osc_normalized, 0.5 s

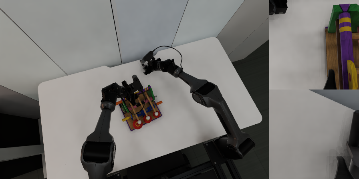R 595 -110 26, 51 26 -82, 46 -89 1, 42. L 412 37 124, 4 -50 -87, -99 -11 1, 36. Camera 197 119 916, 29 -10 -95, -33 -94 0

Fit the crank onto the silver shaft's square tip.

[-0.001, 0.001, -0.005, -0.002, -0.001, 0.001, 1.00, 0.000, 0.000, 0.000, 0.000, 0.000, 0.000, 0.28]
